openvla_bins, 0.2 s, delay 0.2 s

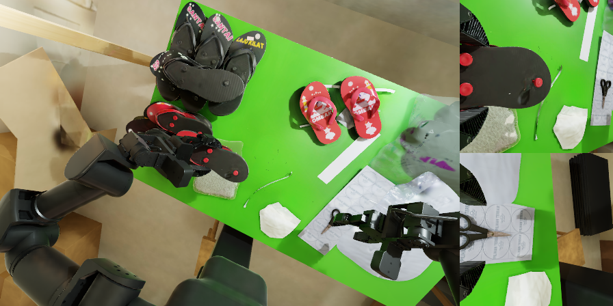R 379 249 710, -20 37 91, -84 -54 3, 72. L -51 14 679, 68 10 73, -43 86 28, 77. Camera 781, -20 23 -95

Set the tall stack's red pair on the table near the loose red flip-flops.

128 128 128 128 128 128 176 151 129 124 127 128 132 132
